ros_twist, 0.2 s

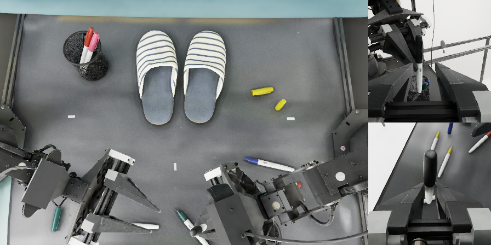R -174 -48 237, -28 67 -68, 92 39 0, 10. L -161 36 272, -36 -93 6, -93 36 -6, 27. Camera -159 -21 784, 28 1 -96, 2 -100 -1

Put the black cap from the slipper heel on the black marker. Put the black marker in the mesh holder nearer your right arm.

right_twist: {linear: {x: -0.028, y: -0.133, z: -0.007}, angular: {x: -0.19, y: -0.10, z: 0.20}}
right_gripper: {position: 0.000}
left_twist: {linear: {x: 0.011, y: 0.037, z: -0.008}, angular: {x: 0.06, y: -0.44, z: -0.03}}
left_gripper: {position: 0.028}
